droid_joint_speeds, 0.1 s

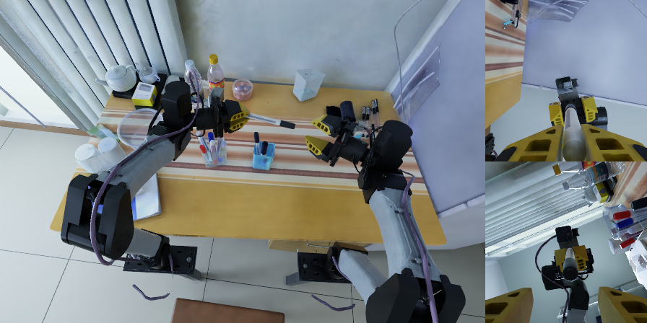R joints -7 60 40 5 -64 97, 295 -149 285, 54 84 -11, -35 10 -93, 45. L joints -14 84 55 17 61 -90, 340 26 281, 25 -96 -10, 20 -5 98, 12. Camera -91 18 826, 47 1 -88, 5 -100 1

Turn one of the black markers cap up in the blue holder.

[0.01, 0.00, 0.01, -0.01, 0.00, 0.00, 0.53, -0.01, -0.01, -0.01, 0.01, -0.01, -0.01, 0.92]
